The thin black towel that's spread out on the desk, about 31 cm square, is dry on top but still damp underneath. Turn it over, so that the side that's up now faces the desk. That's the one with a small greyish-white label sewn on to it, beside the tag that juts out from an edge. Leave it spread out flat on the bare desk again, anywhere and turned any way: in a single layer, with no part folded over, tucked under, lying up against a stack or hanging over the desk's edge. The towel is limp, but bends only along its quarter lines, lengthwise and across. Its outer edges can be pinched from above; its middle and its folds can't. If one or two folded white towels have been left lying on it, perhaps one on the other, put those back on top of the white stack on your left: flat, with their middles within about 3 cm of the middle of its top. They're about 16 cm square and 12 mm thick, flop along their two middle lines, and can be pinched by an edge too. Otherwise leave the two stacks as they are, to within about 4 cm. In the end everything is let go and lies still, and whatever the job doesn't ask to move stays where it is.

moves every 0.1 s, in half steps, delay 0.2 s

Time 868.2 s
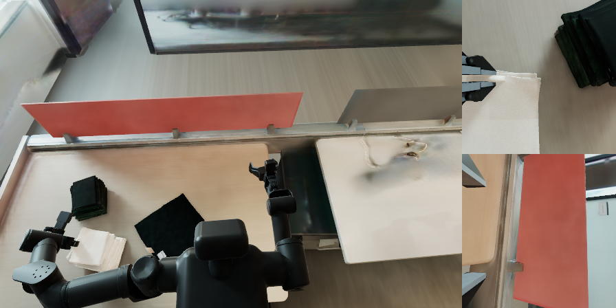C559 R539795420480528594598502521107e559793286 L312825317503599514598499483009e362723262

hold
hold
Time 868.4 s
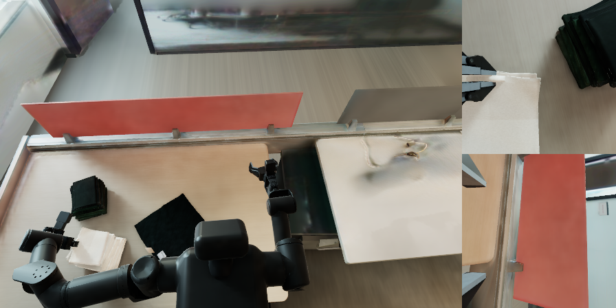C559 R539795420480528594598502521107e559793286 L312825317503599514598500483009e362723262

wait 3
L500500500500498500533
L500500500500498500533
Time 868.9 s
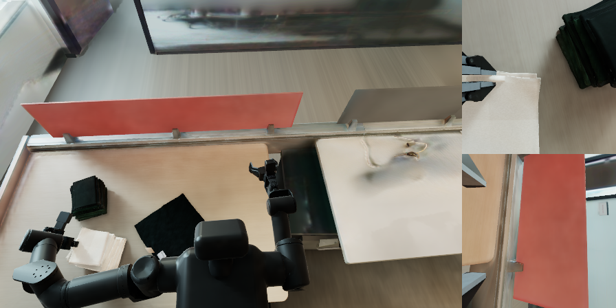C559 R539795420480528594598502521107e559793286 L312825317503599514599499483009e362723262

L500498500500500500526
L500498500500500500508
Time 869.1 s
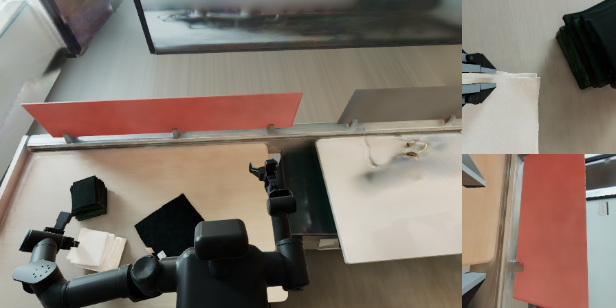C559 R539795420480528594598502521107e559793286 L311825317503599514599499483024e362723262

hold
hold
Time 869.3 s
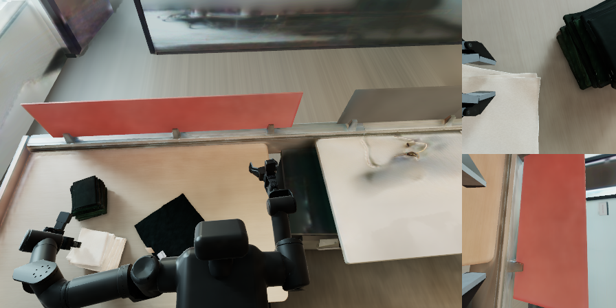C559 R539795420480528594598502521107e559793286 L311825317503599514599500484039e362723262

hold
hold
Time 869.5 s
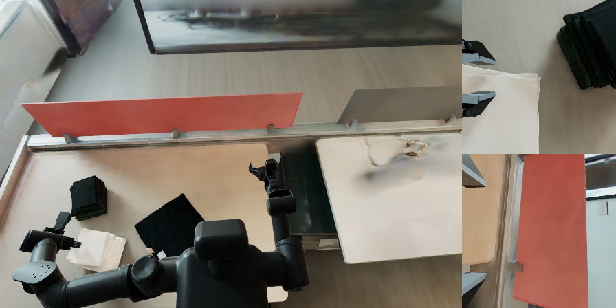C559 R539795420480528594598502521107e559793286 L311825317503599514599500484040e362723262

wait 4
L500480500
L500458500
L521442504500494500500
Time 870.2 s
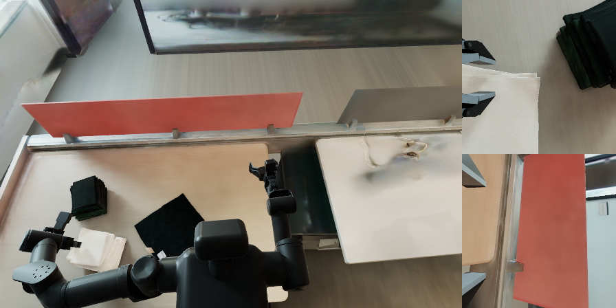C559 R539795420480528594598502521107e559793286 L312825317503599514599499484040e362723262

L546438506502490501500
L588460511503476499500
